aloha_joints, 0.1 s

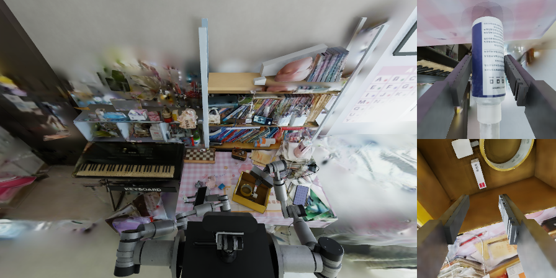R joints 150 -85 -105 -82 15 125 -126, 484 -268 151, 26 -4 -96, 61 78 13, 30. L joints -114 -119 158 -46 22 130 41, 379 239 58, 14 83 -54, -99 16 -1, 31. Camera -112 44 1203, 70 4 -72, 4 -100 -2
[-1.995, -2.081, 2.764, -0.801, 0.376, 2.261, 0.708, 0.33, 2.621, -1.484, -1.832, -1.436, 0.254, 2.183, -2.195, 0.33]

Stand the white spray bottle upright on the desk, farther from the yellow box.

[-1.984, -2.091, 2.766, -0.760, 0.402, 2.260, 0.722, 0.14, 2.615, -1.483, -1.833, -1.436, 0.256, 2.183, -2.197, 0.33]
